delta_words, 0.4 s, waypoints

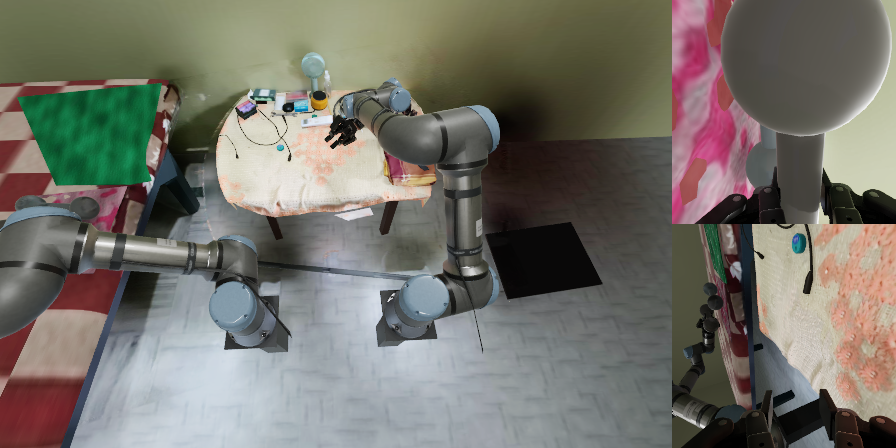R -28 853 830, -77 45 -45, 46 88 9, 44. L -959 839 451, 22 13 97, -1 -99 13, 32. Camera 1469, -1 88 48, 100 1 0

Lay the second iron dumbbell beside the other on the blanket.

R right 0 open 1 L left 5 down 17 tipnear 2 tipleft 1 close 32
